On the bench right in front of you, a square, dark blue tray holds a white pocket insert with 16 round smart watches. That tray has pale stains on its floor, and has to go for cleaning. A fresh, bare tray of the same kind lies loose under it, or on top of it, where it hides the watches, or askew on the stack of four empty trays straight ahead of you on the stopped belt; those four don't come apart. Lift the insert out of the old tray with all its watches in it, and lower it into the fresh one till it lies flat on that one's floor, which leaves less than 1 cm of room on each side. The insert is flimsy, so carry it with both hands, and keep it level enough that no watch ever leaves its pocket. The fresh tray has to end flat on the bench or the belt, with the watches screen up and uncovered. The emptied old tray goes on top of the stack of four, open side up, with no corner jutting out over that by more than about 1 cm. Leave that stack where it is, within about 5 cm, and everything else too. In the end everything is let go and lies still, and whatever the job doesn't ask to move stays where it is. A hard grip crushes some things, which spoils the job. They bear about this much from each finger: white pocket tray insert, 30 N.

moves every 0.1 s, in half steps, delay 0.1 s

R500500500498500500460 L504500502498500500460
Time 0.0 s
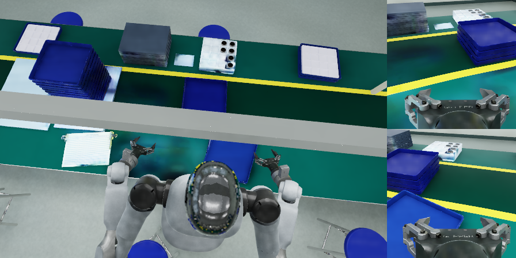C570 R609794322486558580599502516102e589754177 L442795339530559575593499464102e424745192

R500502500498500500460 L506502502496500502460
R498500500494502498460 L516500505492500502460e461486516
R498504498490504499460e540476494 L524502507488500505460e445484527
R494502500488502499462e554472497 L536506506484502507464
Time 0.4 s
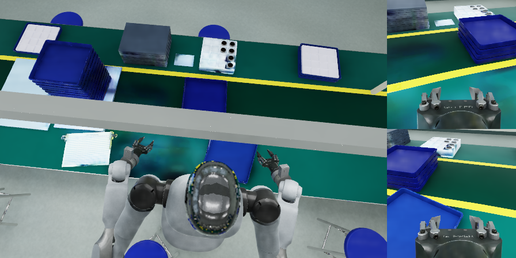C570 R610794322488561578599502514049e594751177 L443796340527565571594499465048e415741198

R492510492484502499475 L545506510482502507477
R492506496484504499489 L548508507480504509491e331380624
R490510493482502499500e649378510 L550512501476506509500e352390650
R487518487478500497500e640382530 L552512503476504509500
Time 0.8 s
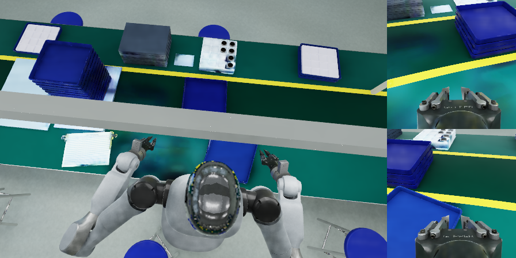C570 R609796321491570571600504509024e611739179 L452797342524576561594498465025e391727219

R491516488478502497500 L548510507479502511500
R489512491480504499500 L555508509480504509500e446450681
R492512492480504499500e585430559 L555508511480504509500
R491514490480504499500e582434570 L557512511479502511500
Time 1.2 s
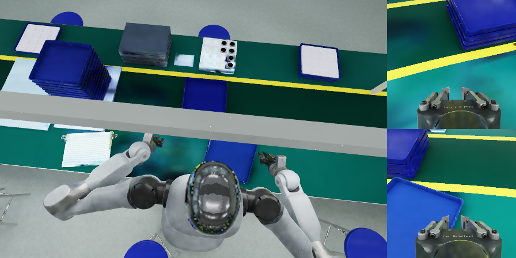C570 R608799319493580560600506503024e633722188 L464800343520586547593498465025e380711258

R492512492480504497500 L557512513479500511500
R491516490476508499500 L567516510479502513500
R490516493476510501500e561468585 L577518512479502513500
R492520492476510499500 L595520509481502511500
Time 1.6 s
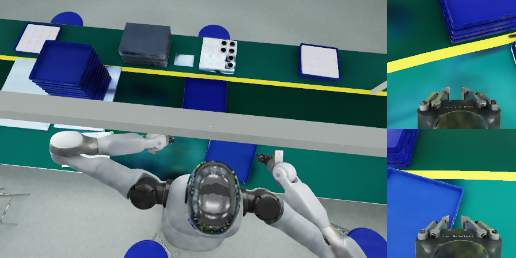C570 R606802317496588547600507496024e645714201 L476803344514593533594498465025e389688300

R493524488474512499500 L607522508482500509500
R491526488476516499500 L618526499488500507500
R493526490480516499500e535468596 L626526497492500504500
R491528486482516499500 L627528485498500500500
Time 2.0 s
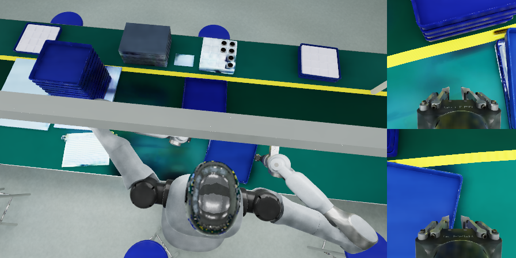C570 R604808313500596529598506482024e655709222 L502808342508598520594500465025e420684331

R493530484486518497500 L629526485506498498500e614570566
R491530486490516497500 L615528472510498497500e601582550
R491532484492514496500 L606528468512500493500
R495528488494510496500 L581524473510500495500
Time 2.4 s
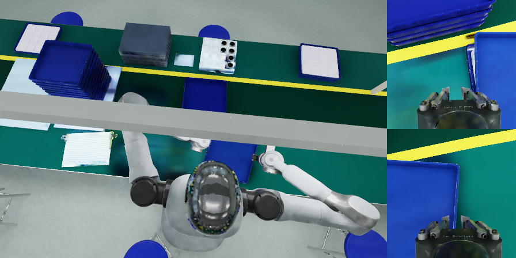C570 R602813311505597522595502469024e659705236 L527814338510596527594500466025e443695343

R495524488496506498500 L557520481510500497500
R500516492 L532514492508500498500e532532506
R500512494 L512510493e508524502
R500506498 L504506500
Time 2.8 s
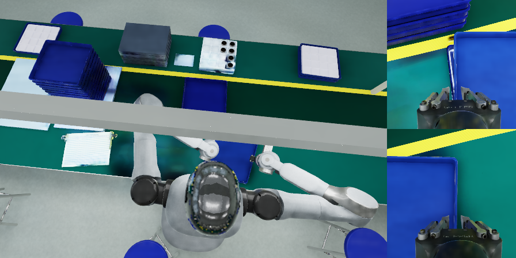C570 R602816310506598520594501466024e660704241 L534816335511594532594501466025e453701346

L504500504
hold
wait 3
R502508500500502498500 L502508502
R504514500 L502514502
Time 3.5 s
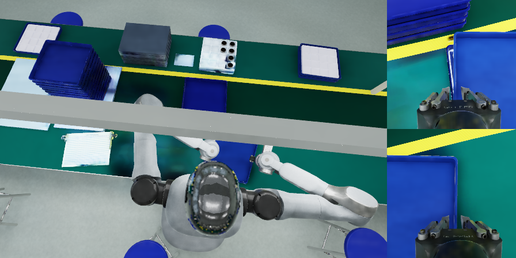C570 R602817310507598520594501465024e660704243 L535817335511594532594500466025e454703346

R504526498 L500526502
R502536498 L500534500
R502530496 L498530500
R500520496 L500520500
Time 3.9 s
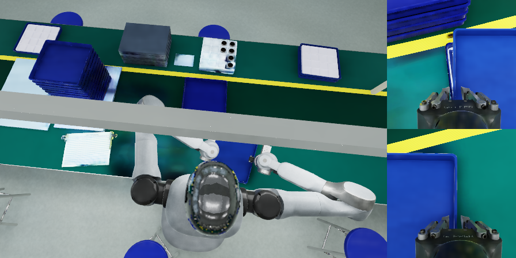C570 R602823309507598520594500465024e660704247 L535823335511594532594500466025e455705346

R500508500500500500476 L500508502500500500475
R500504500500500500476 L500504500500500500475
R500500500500500500486 L500502500500500500486
R498498500500500502494 L502500500500502498495
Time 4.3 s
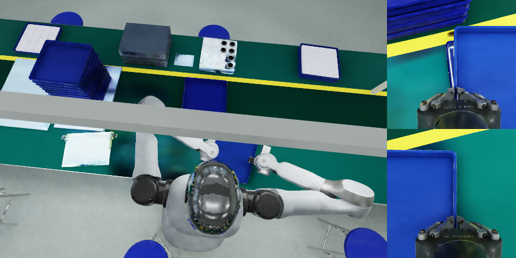C570 R602824309508598520594500465006e660704248 L535824336511594532594501466006e455706346

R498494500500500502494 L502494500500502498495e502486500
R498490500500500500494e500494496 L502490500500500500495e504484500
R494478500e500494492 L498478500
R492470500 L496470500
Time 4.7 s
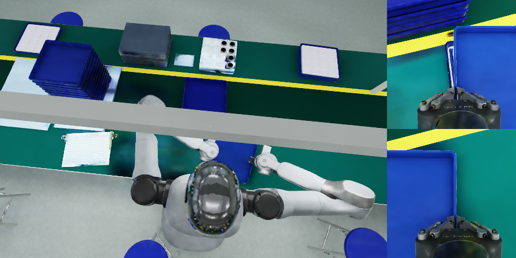C570 R602822309508598520594500465006e660703249 L534822335511594532594501466006e454704346

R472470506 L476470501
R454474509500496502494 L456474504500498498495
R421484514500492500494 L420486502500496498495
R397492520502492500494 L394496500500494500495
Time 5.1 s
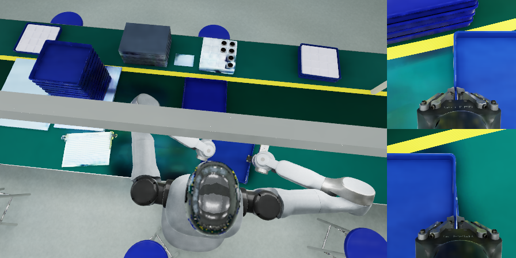C570 R594818311508598520594500465000e657703260 L526817337511594533595500468000e444699343

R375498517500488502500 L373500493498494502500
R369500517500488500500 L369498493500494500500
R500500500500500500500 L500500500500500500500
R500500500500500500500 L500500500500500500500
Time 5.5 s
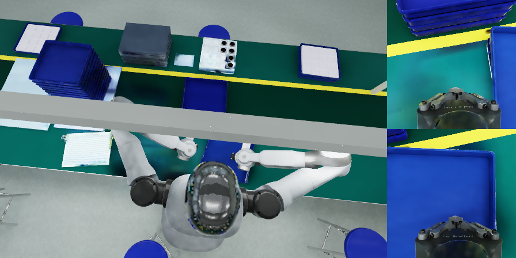C570 R576818314505598521596501472000e651703287 L507818336508594532596501471000e427695338

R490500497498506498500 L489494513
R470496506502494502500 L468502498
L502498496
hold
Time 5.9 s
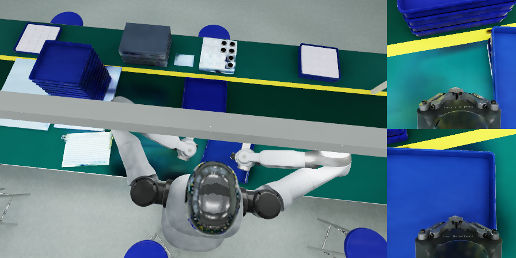C570 R575818314507598521595500469000e651703286 L506818338510594534596500472000e427695338

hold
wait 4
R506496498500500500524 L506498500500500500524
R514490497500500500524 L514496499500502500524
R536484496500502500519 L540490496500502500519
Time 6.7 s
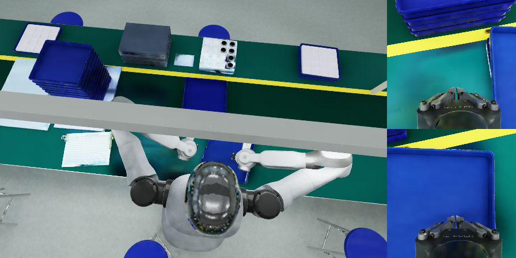C570 R577817313506598520595500469018e652702282 L507817337510594533596500471019e430695339

R554482495500502500506e530474420 L560486497500502500505
R572488492e534480392 L582490495498504500500
R582494491500504500500 L588496495
R572504490500506500500 L576502498500502500500
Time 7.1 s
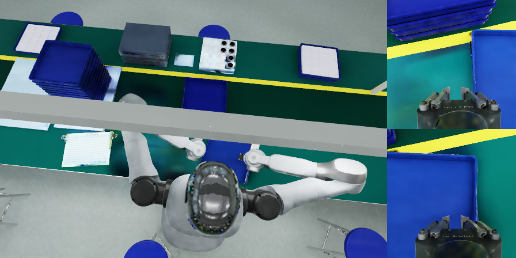C570 R589815311506598519595500469023e657700265 L522815335510594532595500468024e441697343

R558510495500506500500 L560508499
R534512498 L532510500500500500500
R518510503 L514508501
R508504502 L502506502
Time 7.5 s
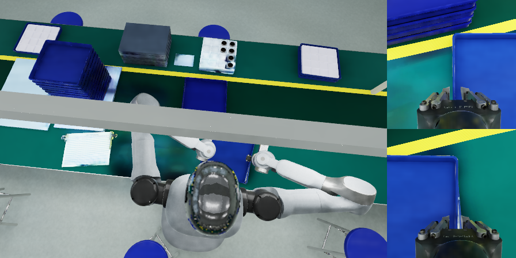C570 R597817310506598520594501467023e660701252 L530816335511594532594500467024e450699345

R506502500 L500504500
R504502502
hold
hold
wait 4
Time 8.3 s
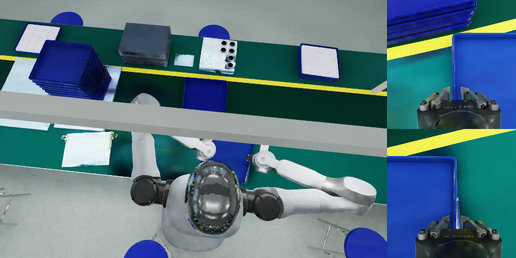C570 R597817310507598519594500467023e660701252 L530816335511594532594500467024e450700345

hold
R500508500 L500510500
R502516500 L498518502
R502526500 L498528500
R502534500 L500532500
R502528498 L500526498
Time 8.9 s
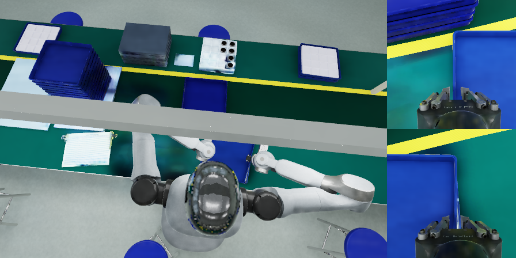C570 R597822311506598520594501467023e659701255 L530821335511594532594500467024e451702345

R502518496 L500518500
R500508498500500498476 L502508500500500500477
R500504500500500498476 L500504500500500500477
R500500500500500500486 L500500500500500500487
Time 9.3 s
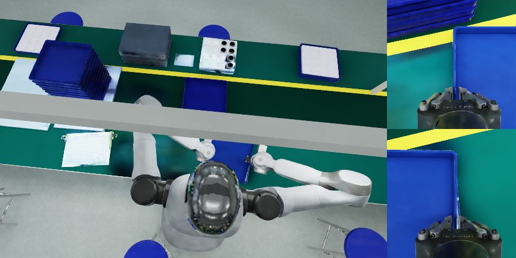C570 R598824310508598519594499467006e659701258 L530824335511594532594501467006e452704346

R498498502500500502494 Le506488502
R498494502500500502494 L504494500500500500495e504486500
R498488500502500500494 L502488500500502500495
R496478502 L502478500
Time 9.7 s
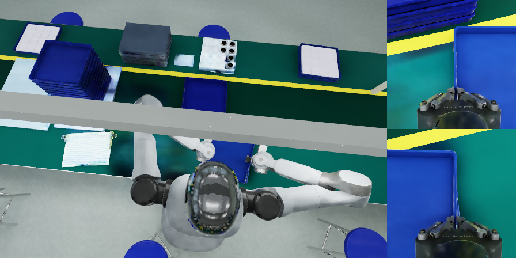C570 R598823310507598519594499467006e659701257 L530823335511594532594501467006e452702346

R494470502 L498468500
R476470507 L480470501500498500495
R461474510 L464474502
R427486516500494502494 L430484504500496500495
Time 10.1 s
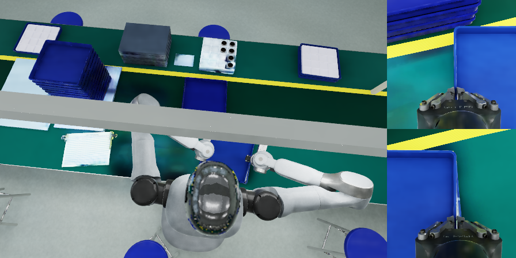C570 R595819311508598519594499466006e658701260 L527819336511594532595500468006e448700345

R401494520500492502494 L402492503500496500495
R381498521500490500494 L380498501500494500495
R371498521500490500494 L372498501500494500495
R367500523500488500494 L366498501498492500495
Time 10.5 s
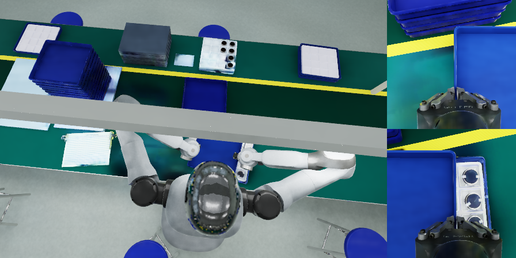C570 R575818315507598520595500469006e649701288 L506818337510594533596500471006e428694338

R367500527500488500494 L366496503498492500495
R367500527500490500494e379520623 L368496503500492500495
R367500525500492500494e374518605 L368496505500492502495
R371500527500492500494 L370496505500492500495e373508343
